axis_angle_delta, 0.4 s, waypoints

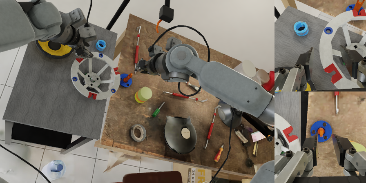R 551 -114 131, 27 0 -96, 3 -100 0, 25. L 577 89 110, 29 -57 -76, -87 -50 4, 41. Camera 82 235 926, 40 -37 -84, 11 -89 44

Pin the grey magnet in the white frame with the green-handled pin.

right position: -4.0 -2.9 0.3; rotation: -0.02 -0.99 0.15 14.1; gripper: 2.6
left position: 0.0 0.0 0.0; rotation: -0.74 -0.37 0.56 0.1; gripper: 4.2
